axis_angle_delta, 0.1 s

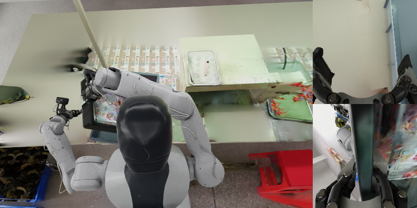R 361 311 509, 5 69 -72, 13 -72 -68, 12. L 457 502 232, 80 -15 -58, -18 -98 1, 121. Camera -87 -46 1289, 46 0 -89, -5 -100 -2

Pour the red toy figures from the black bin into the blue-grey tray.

right position: -0.1 3.1 0.2; rotation: 0.76 0.06 0.65 2.1; gripper: 0.0
left position: 0.0 0.0 0.0
